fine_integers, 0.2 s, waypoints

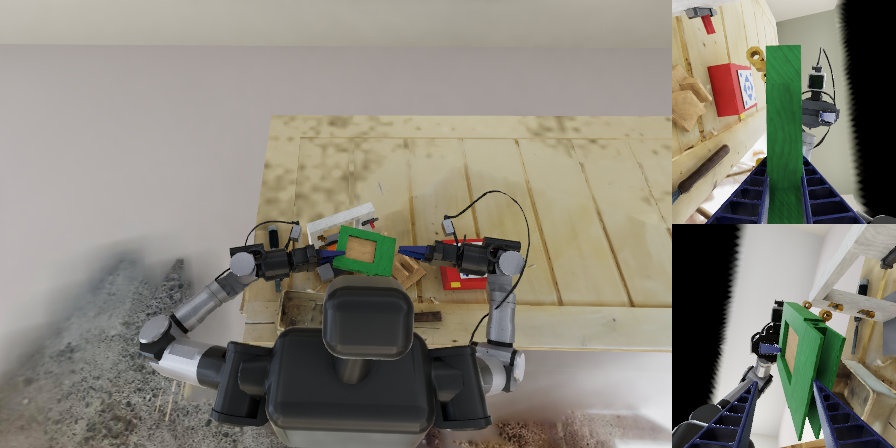R 371 -150 286, 24 97 -2, 25 -8 -96, 49. L 362 24 268, 28 -95 -9, -13 -13 98, 24. Camera -134 11 1269, 51 3 -86, 2 -100 -2
37059,-15031,28550,-16002,-216,-3934,4878,36191,2373,26847,16686,1058,3436,2394

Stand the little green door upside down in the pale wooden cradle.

36646,-14866,28892,-15548,99,-3548,5032,36272,2319,27914,14993,1514,4347,0
